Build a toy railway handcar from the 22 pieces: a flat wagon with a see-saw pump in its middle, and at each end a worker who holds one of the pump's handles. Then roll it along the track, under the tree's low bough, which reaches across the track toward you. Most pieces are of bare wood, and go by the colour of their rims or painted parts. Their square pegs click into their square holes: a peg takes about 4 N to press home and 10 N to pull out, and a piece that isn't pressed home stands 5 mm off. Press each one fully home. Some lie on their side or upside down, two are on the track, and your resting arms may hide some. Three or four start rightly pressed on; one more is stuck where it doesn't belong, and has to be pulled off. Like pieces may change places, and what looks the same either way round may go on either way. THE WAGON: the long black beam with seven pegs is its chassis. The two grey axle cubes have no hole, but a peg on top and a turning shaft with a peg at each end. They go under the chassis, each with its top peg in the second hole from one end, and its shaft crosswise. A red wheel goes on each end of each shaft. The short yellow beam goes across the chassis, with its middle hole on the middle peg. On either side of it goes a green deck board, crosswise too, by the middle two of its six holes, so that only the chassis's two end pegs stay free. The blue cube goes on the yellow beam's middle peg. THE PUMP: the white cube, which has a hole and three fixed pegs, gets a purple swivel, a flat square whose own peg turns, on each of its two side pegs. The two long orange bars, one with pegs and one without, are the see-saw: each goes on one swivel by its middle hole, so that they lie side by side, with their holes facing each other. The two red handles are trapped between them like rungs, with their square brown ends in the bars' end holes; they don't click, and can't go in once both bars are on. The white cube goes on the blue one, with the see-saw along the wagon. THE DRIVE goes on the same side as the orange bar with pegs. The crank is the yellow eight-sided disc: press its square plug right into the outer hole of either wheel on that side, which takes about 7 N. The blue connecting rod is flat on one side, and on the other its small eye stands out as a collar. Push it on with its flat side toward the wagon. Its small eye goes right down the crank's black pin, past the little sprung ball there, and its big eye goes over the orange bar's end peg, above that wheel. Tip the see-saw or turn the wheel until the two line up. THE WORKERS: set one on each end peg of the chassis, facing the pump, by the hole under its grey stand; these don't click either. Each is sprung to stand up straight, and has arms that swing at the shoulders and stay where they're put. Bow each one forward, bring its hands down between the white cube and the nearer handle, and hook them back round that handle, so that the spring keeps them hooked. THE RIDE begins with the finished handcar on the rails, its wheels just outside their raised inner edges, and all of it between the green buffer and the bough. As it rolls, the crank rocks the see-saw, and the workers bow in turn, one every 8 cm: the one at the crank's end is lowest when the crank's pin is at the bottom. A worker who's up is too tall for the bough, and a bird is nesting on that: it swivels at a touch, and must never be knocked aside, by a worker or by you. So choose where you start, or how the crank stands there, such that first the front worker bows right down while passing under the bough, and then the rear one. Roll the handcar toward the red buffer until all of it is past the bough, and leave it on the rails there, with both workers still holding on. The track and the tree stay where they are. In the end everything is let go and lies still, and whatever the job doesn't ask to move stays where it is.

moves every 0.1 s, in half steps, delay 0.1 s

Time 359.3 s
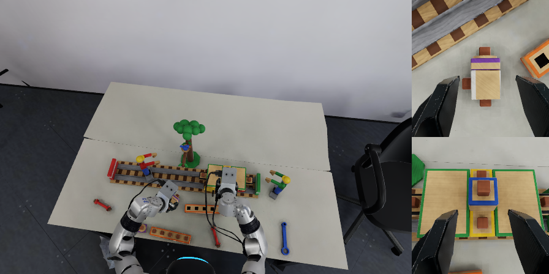C560 R522733340510568573599499488045e544723279 L469754325530587540580499440052e433721280

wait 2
L503514506
L505524512
L503528514
L501524514e490488499
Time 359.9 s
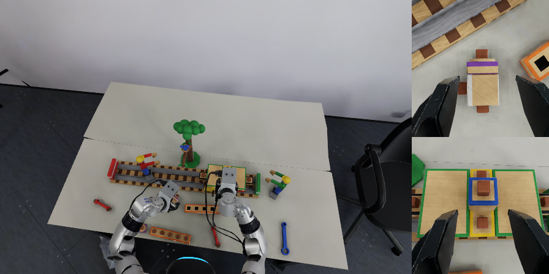C560 R522733340510568573599499488045e544723279 L470757326532587539580498440052e433721280

L501518512e490486501
L503518508
L507518505
L503514508
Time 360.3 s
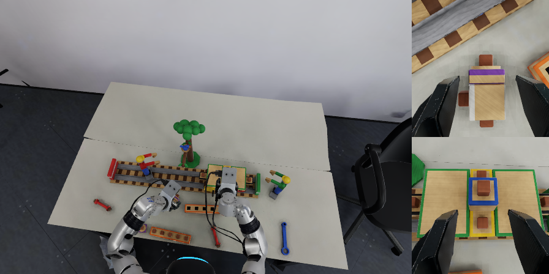C560 R522733340510568573599499488045e544723279 L471761327531587539580499440052e433720281

L503514510
L501510508
L501504506
L498500504
